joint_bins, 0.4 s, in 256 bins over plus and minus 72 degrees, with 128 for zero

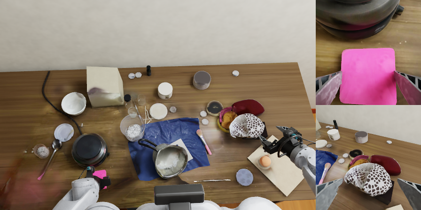R joints -14 23 -20 -111 69 0 19, 351 -406 207, 76 30 -58, 38 -93 2, 82. L joints 139 -35 -92 -126 -77 35 40, 227 304 20, 37 4 -93, 9 -100 0, 73. Camera -34 51 1291, 43 -2 -90, -4 -100 0

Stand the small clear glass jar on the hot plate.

128 128 128 128 128 128 128 253 131 128 124 125 127 128 129 255
